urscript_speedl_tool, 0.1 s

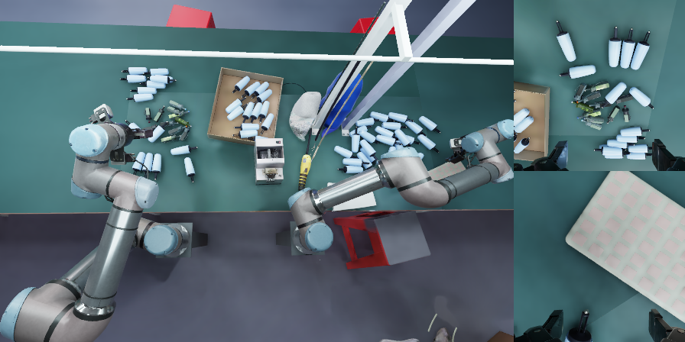R 1063 1206 430, 0 100 0, -54 0 -84, 87. L -387 889 376, -2 88 47, -100 -1 -3, 87. Camera 1297, 6 96 26, 100 -6 0

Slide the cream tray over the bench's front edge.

speedl(in_tool([0.038, -0.035, 0.019, 0.00, 0.00, 0.73]), a=5) # right
rq_move(1) # right
speedl(in_tool([0.000, 0.000, 0.000, 0.00, 0.00, 0.00]), a=5) # left
rq_move(1) # left
